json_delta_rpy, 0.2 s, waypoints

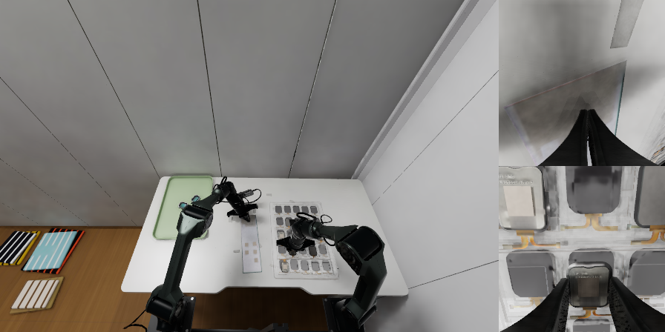R 244 -156 24, -1 0 -100, 0 -100 0, 30. L 389 47 17, -25 -47 -85, 6 -88 47, 0. Camera -78 52 977, 65 0 -76, 1 -100 1

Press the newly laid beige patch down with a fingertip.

{"right": {"position": {"x": -1.0, "y": -2.8, "z": 6.8}, "rotation": {"roll": -0.7, "pitch": 0.0, "yaw": 0.1}}, "left": {"position": {"x": -3.9, "y": 5.5, "z": -12.9}, "rotation": {"roll": 1.4, "pitch": 1.0, "yaw": 0.0}}}
